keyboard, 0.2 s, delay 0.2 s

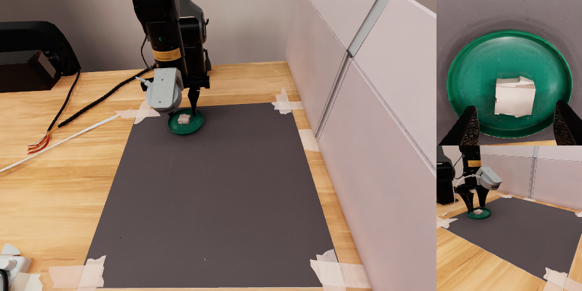R -113 336 383, -1 100 -7, -100 0 4, 49. Camera 370, -6 78 63, 100 8 0

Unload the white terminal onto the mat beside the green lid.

> f1 x1
